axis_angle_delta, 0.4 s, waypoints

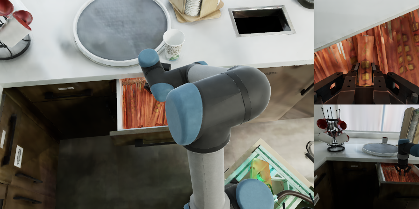R 536 -92 -109, -13 -12 -98, -84 -52 17, 20. Camera 124 278 918, 34 -29 -90, -65 -76 0

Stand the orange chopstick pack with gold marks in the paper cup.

position: -0.8 1.5 8.7; rotation: -0.58 -0.82 -0.02 24.3; gripper: 0.0
